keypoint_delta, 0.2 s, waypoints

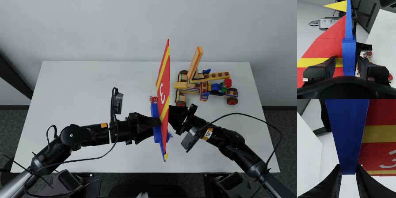R 60 552 216, -89 -4 46, 17 -95 25, 22. L 23 526 158, 96 21 20, -16 96 -24, 43. Camera 884, 1 91 42, 100 -1 0

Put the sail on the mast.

R501499503503485505498512498 L487497498498506500500497501
